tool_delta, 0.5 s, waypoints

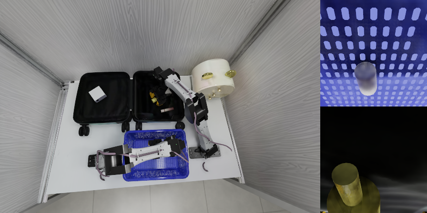R -3 841 299, -35 88 -33, 56 -8 -82, 57. L -27 825 -18, -45 89 -5, 9 -1 -100, 41. Camera 881, 3 96 29, 100 -4 0

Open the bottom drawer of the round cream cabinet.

R470522339533500478484 L484451388499550487517
